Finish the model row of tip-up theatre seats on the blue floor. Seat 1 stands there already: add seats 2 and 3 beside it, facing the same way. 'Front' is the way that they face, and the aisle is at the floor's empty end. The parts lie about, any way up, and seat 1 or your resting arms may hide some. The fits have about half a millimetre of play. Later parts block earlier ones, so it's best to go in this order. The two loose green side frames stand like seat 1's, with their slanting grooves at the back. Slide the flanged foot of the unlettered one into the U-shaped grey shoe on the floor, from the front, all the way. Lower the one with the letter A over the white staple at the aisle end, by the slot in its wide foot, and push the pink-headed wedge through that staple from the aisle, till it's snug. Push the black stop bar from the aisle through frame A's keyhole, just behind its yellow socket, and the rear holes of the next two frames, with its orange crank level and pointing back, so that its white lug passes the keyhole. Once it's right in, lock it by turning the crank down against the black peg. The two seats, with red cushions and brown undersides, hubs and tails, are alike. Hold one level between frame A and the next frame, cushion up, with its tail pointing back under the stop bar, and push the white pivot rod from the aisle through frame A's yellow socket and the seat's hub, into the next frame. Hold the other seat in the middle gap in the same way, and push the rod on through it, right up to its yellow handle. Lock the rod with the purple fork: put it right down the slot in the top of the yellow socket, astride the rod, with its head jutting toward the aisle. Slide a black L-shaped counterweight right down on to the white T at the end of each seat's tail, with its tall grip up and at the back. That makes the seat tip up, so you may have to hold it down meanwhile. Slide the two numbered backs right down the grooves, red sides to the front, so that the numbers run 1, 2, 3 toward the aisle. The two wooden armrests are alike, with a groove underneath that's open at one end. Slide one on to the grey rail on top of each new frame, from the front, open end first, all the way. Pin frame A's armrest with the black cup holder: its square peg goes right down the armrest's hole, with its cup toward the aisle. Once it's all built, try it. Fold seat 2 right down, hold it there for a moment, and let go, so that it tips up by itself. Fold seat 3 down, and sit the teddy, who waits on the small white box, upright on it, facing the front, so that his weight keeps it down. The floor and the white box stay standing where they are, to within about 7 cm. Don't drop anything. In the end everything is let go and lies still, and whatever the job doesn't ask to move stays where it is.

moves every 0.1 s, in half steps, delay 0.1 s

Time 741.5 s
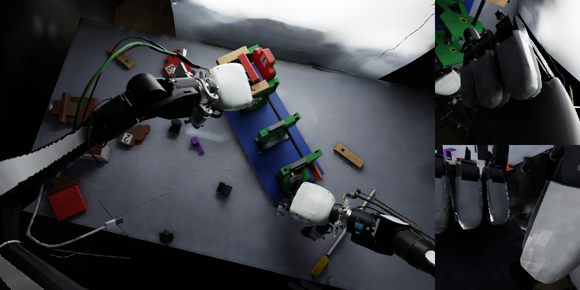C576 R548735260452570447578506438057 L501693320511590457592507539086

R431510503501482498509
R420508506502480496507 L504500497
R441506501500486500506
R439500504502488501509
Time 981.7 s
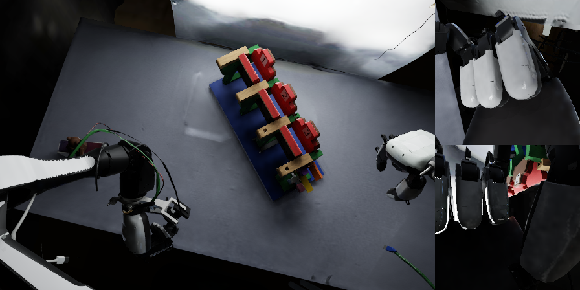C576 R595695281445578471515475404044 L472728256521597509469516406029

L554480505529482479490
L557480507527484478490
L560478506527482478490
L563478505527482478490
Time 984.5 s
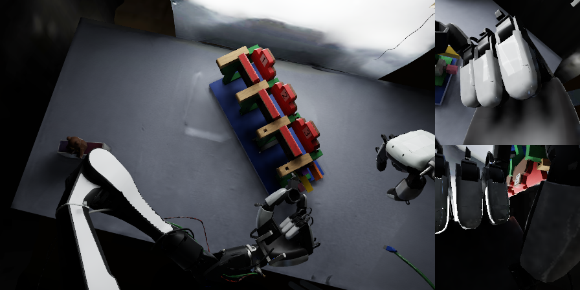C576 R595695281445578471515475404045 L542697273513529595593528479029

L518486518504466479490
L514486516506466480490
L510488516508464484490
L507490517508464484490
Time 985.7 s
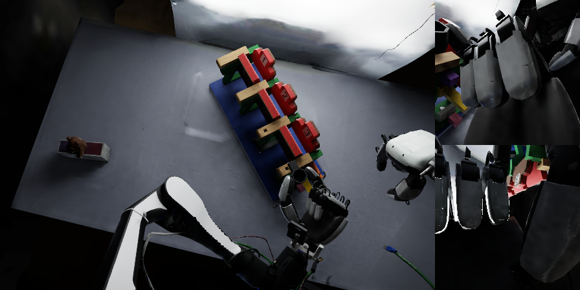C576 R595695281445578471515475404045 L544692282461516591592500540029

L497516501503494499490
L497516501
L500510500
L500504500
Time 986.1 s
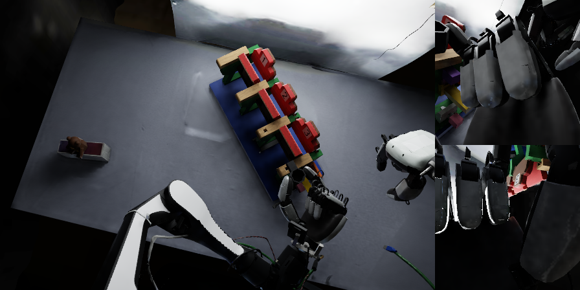C576 R595695281445578471515475404045 L544695283458515590591499542029

hold
hold
L500506500501498498490
L499514502503496499490
L498518499
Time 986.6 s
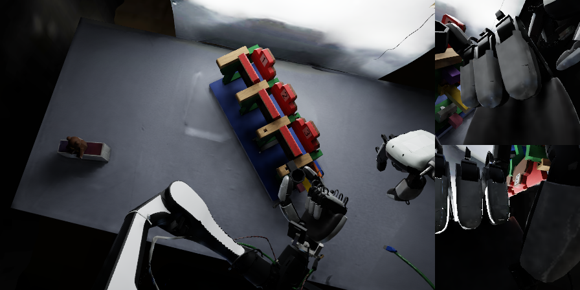C576 R595695281445578471515475404045 L544695283458515589590498543029

L498518499
L500510500
L500510500
L500514500
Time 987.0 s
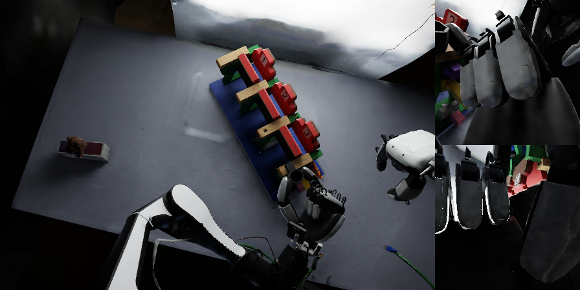C576 R595695281445578471515475404045 L544698283457514589590498544029

L500512500
L500506500
hold
hold
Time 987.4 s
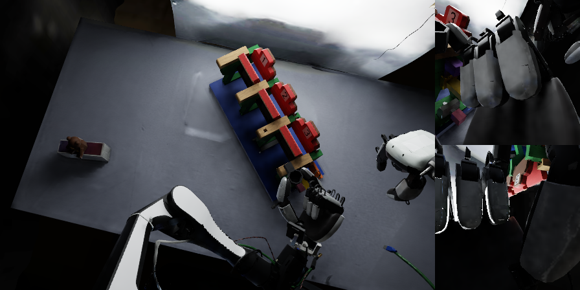C576 R595695281445578471515475404045 L544699283456514589590498545029

hold
L500508500
L500514500
L500516500
L500516500
L500514500
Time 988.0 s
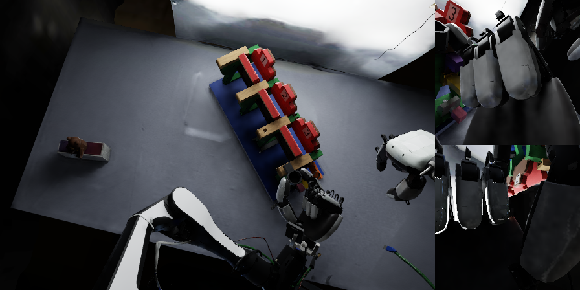C576 R595695281445578471515475404045 L544702283456514589590498544029

L500516500
L500510500
L500506500
L500506500
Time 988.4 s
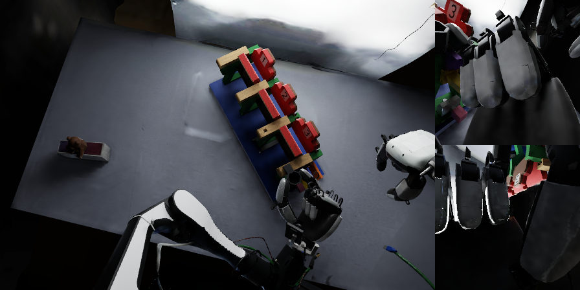C576 R595695281445578471515475404045 L544703283456513589590497544029

L500506500
L500506500
L500506500
L500506500
L500506500
L500506500
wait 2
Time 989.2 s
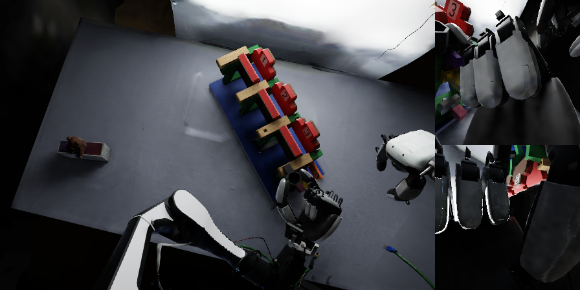C576 R595695281445578471515475404045 L544703283456514589590497544029

L500502500500500500520
L500502500500500500520
L500502500500500500516
L498494499503498499510
L500490500504500497507
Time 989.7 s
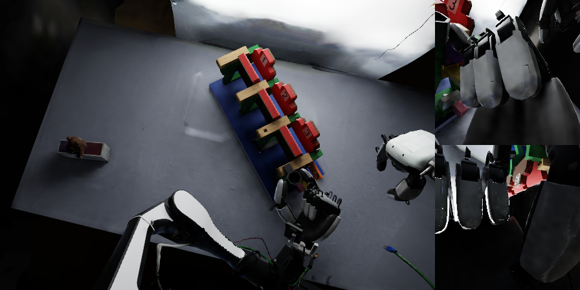C576 R595695281445578471515475404045 L544705283457515589590499544037

L500492500503500499506
L500494500503500499505
L500498500501500498505
L500498500501500498505
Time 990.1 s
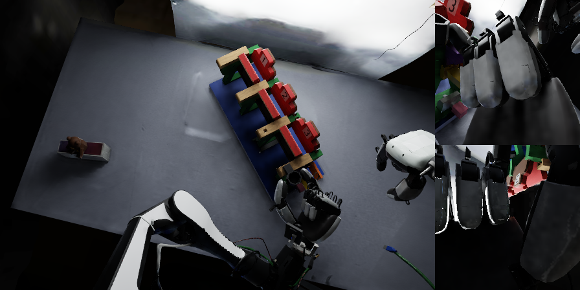C576 R595695281445578471515475404045 L544705283457514589590498544038

L500498500500500500505
L499498502500500500505
L499500502500500500505
R480496521 L502498496500500500505
R458492541499498502500 L504498493
R441488557499496502500 L504498493
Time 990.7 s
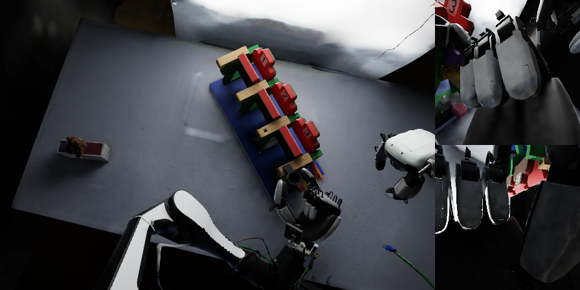C576 R593695283444577471513474404045 L544704282457514589590497544039

R458492541 L505500494
R457492539 L509498482
R456494542498498499500 L514494469
R445492550 L518494460
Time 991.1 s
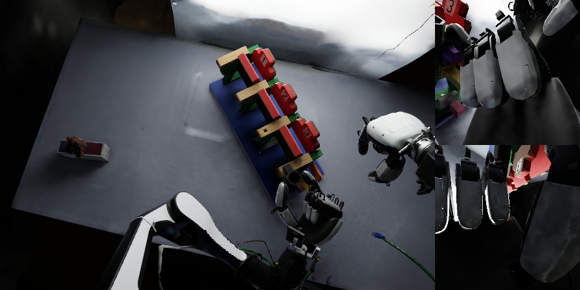C576 R584693291443577470514474405045 L545704280457514589590497544039

R436488555499494502500 L508476472503502504500
R433488555500494500500 L496460487507502508500
R436488555 L488450498509502509500
R437486553502496501500 L478444509511502513500
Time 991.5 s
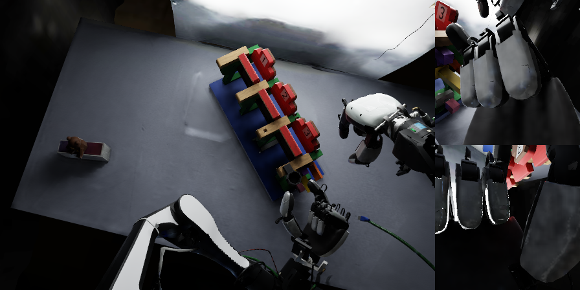C576 R573692300443576469515473405045 L546698275457509590590500543039

R436484550 L469438516511504517500
R439484552 L463436524511506517500
R460490533 L475460518504504509500
R455492531 L474460516506504510500
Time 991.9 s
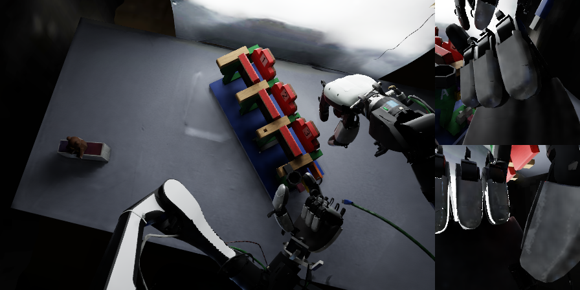C576 R562689309443576469517474405045 L541687278458496591591505542039

R446494535 L470448514510504519500
R437494544502498496500 L462436516512506520500
R424498542 L458442516512504520500
R422504538504498497500 L460452513511504522500
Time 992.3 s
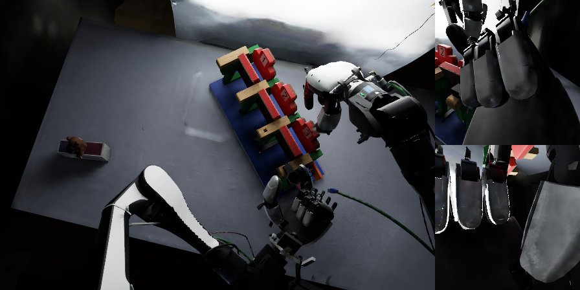C576 R553688316443576470515474405045 L535676280462484591591513540039

R427508537 L463458510511504522500
R444524525 L460466508513502527500
R460540516 L457474509514502534500
R479546505 L456488511515502537500
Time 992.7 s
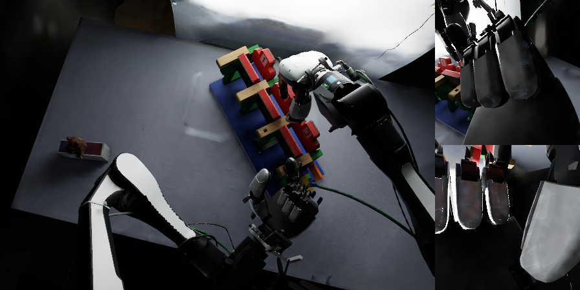C576 R541691322443577471516476404045 L529668282468468589588525541039

R494542499 L456494511515500537500
R498524499 L461502509515500537500
R500508500 L464504508513500536500
L464510508512500538500
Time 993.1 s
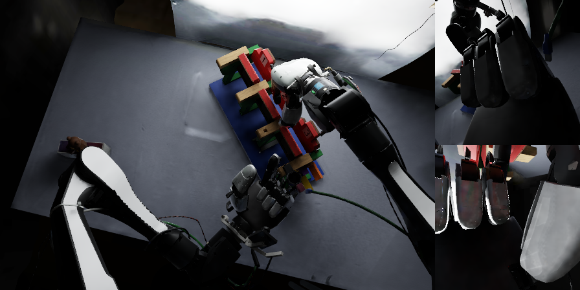C576 R539698322444577470516474405045 L521667283478451585579542544039

L464510508514498539500
L467514508514498539500
L469514508512500538500
L469514507512500538500
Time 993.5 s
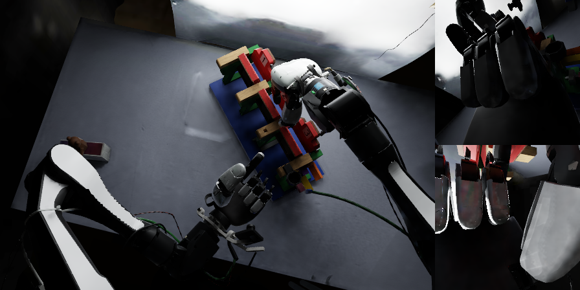C576 R539698322444577470516474405045 L516669285492439579566556550039

L468514506512500538500
L468516506512500538500
L469516507511500540500
L469516507511500540500
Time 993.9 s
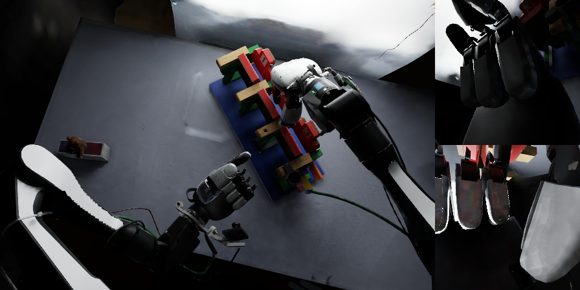C576 R539698322444577470516475405045 L510672286510432573550567555039

L468516506512500538500
L466518505512500538500
L466518505511502540500
L467518503511502540500
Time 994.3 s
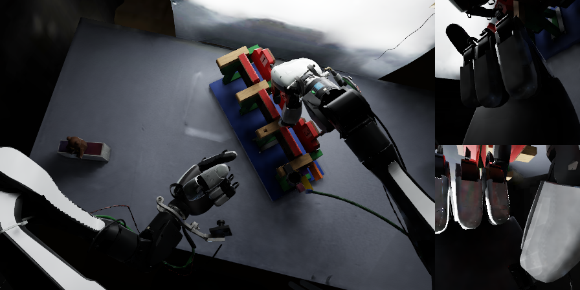C576 R539698322444577470516475405045 L505676286529431567532572561039

L466516505511502540500
L465518502509502539500
L465518502511502540500
L463520501511502540500
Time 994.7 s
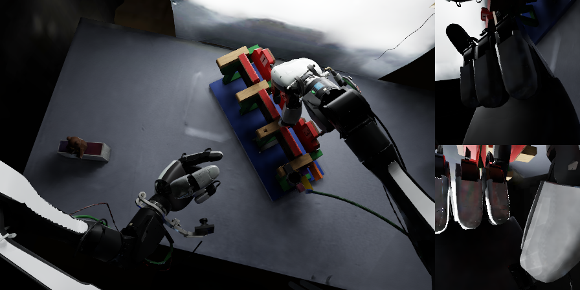C576 R539698322444577470516475405045 L499679287548436560513573567039

L462520503509504539500
L462520503509504539500
L461520502509504539500
L459520501509504539500
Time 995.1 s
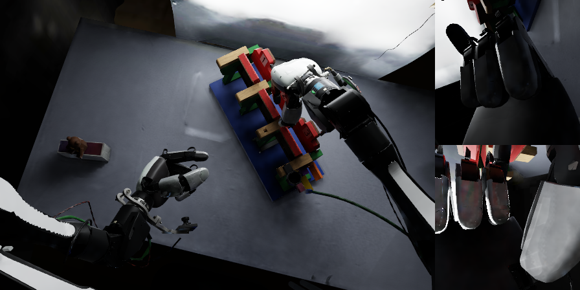C576 R539698322444577470516475405045 L492683287566447554496569572039

L459522501509504539500
L456522502509504539500
L456522502509506539500
L453520503508506540500
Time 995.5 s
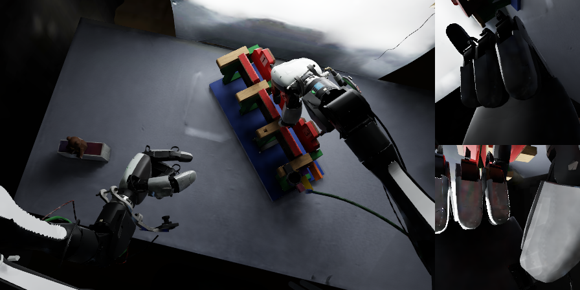C576 R539698322444577470516475405045 L485688287580463548481561577039

L453520505508506540500
L451520504509506539500
L451522504509506539500
L451524504507508539500
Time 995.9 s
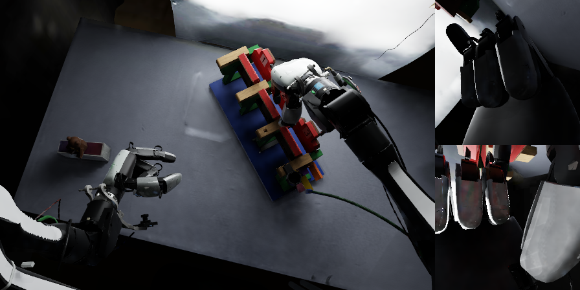C576 R539698322444577470516475405045 L476693287589484542470550582039

L450520506507508539500
L444520507507508539500
L444520507507508539500
L444520507507510539500
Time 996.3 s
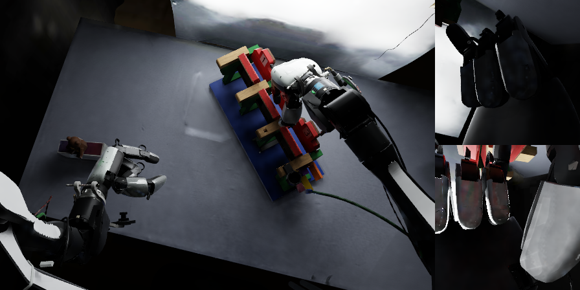C576 R539698322444577470516475405045 L466698288593507536464537586039

L444518509505510539500
L441518510502510539500
L441516510503510538500
L441516510503510538500
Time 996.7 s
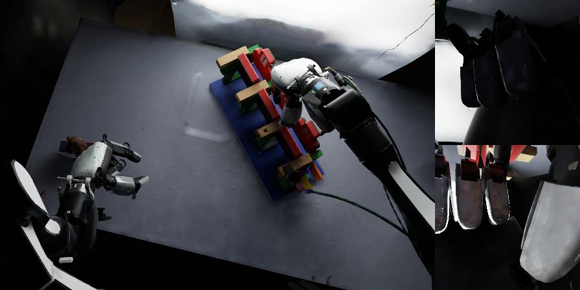C576 R539698322444577470516475405045 L455702289590531529463524589039

L441516510502510539500
L440514512500510538500
L440512512500510538500
L440514512500510538500
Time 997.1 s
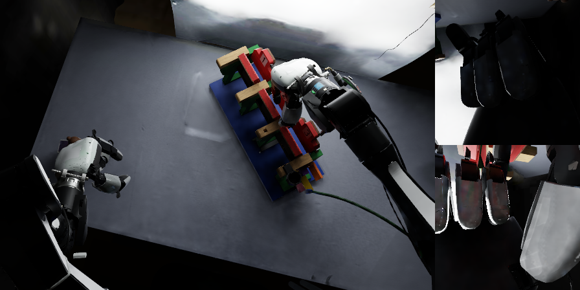C576 R539698322444577470516475405045 L444705290581555523465513593039

L443514511499508538500
L464508508498504521500
L471504508499504515500
L465506507498506521500
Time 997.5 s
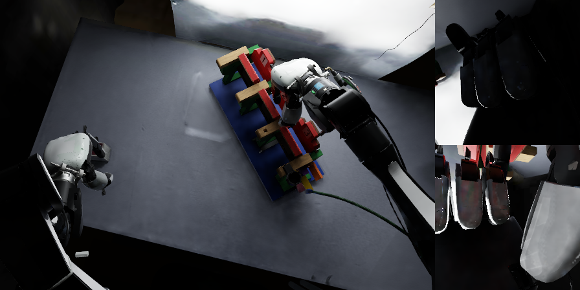C576 R539698322444577470516475405045 L434707292568571519468506594039

L463506506499506524500
L479504505500502513500
L485504503500502509500
L482502504499504511500
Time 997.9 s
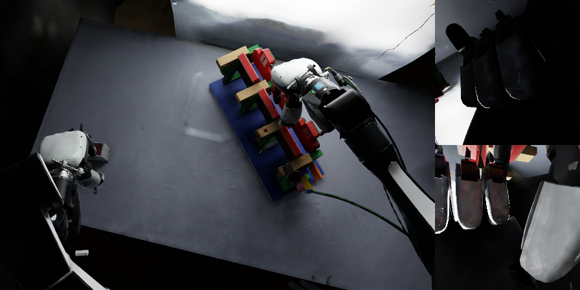C576 R539698322444577470516475405045 L429708293559579516471503596039

L480502503499502511500
L482502504499502511500
L483504502499502511500
L485504503498502508500
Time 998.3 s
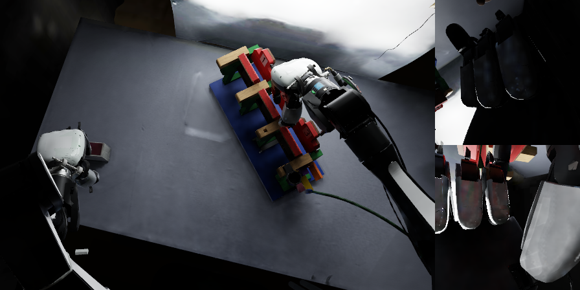C576 R539698322444577470516475405045 L425708294553584514473501596039

L486502502498502508500
L488502501499502506500
L496500500
hold
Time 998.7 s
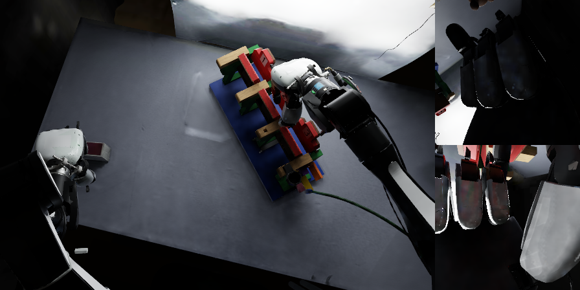C576 R539698322444577470516475405045 L423709294550586513474500597039

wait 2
R480498492498498495500
R460496482496496491500
R442502472493492492500
R430508470492490494500
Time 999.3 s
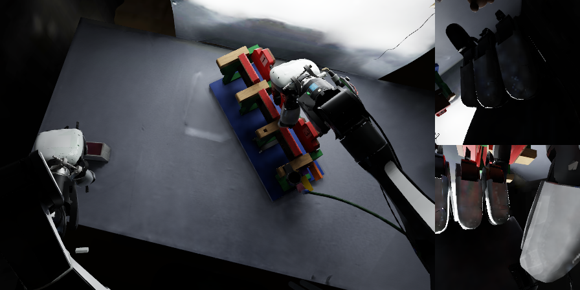C576 R537697321447579470514473405045 L423709294550586513474501597039

R436518471493492492500
R441524474493492492500
R461520480496494495500
R470520484496494495500
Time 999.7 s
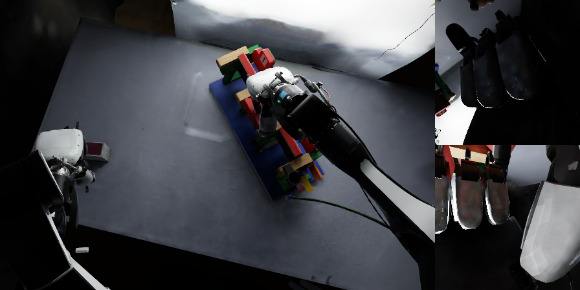C576 R527700317451580465516469406045 L423709294550586513474501597039

R475524487497496494500
R477524488496496495500
R479524489496496495500
R483520493
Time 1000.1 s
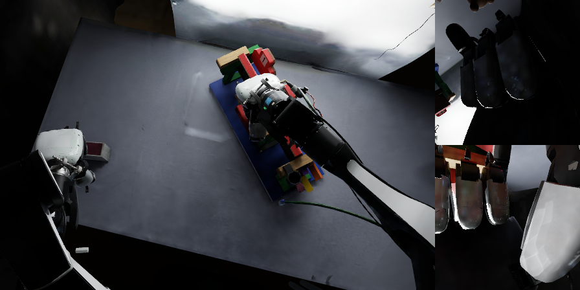C576 R523704315454580462518466407045 L423709294550586513474501597039

R485518494
R489512494
R491512495496498498500
R491514495
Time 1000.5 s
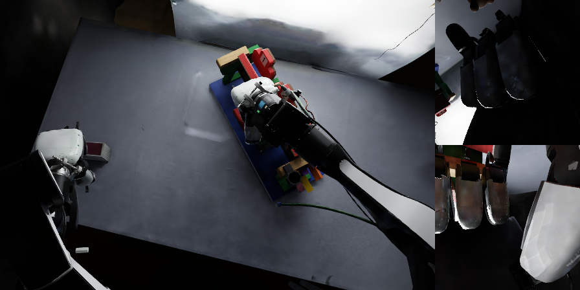C576 R521706314455580461517465408045 L423709294550586513474501597039

R488516496499496497500
R489514494
R491508495
R495504497
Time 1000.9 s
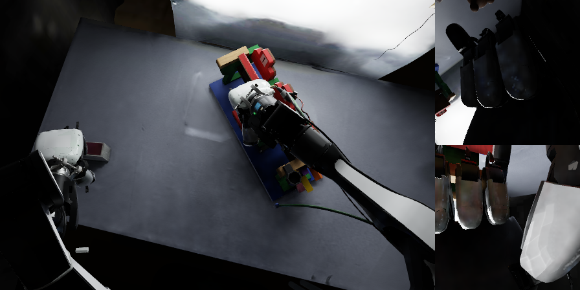C576 R520708313456581460518464408045 L423709294550586513474501597039

R496504498
R496504498
R495504497
R495504497
R495502497
R496502498
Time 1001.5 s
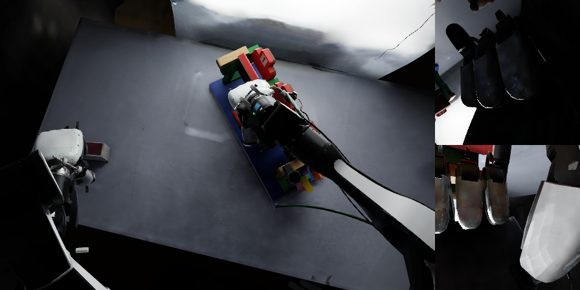C576 R520709313457581460518464408045 L423709294550586513474501597039

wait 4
L484504521500494500506
L467506542500490500506
L460504556502490501509
L459504558502490501508
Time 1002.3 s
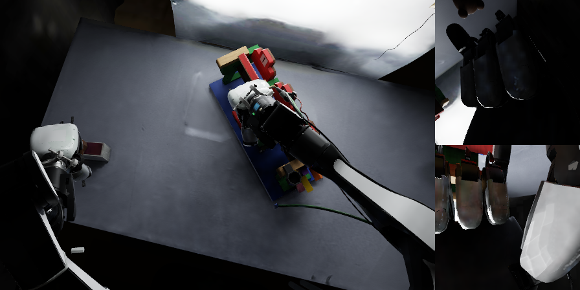C576 R520709313457581460518465408045 L419709299548586514470501595041

L476502537500494500507
L480508530500494500507
L481514528500494500507
L482514527501494498506
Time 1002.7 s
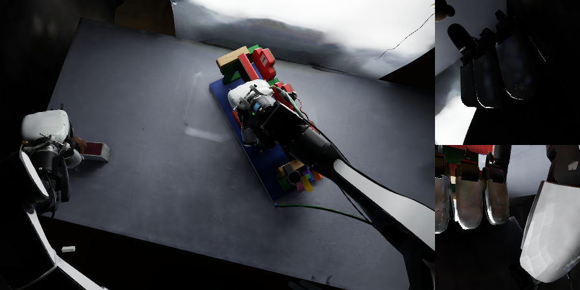C576 R520709313457581460518465408045 L414710306547587517465500594044

L491518518501498498506
L495522509501500498505
L500524504501500498505
L498520504500500500505
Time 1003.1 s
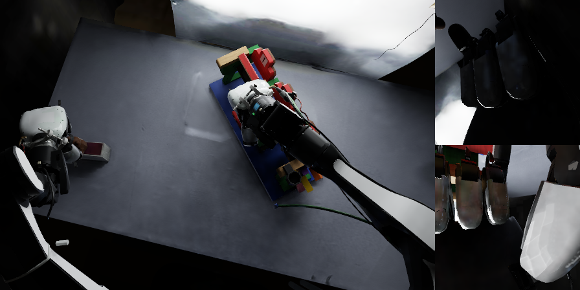C576 R520709313457581460518465408045 L412714309547586518464500593045

L500516504500500500496
L500514504
L501516503
L501514503
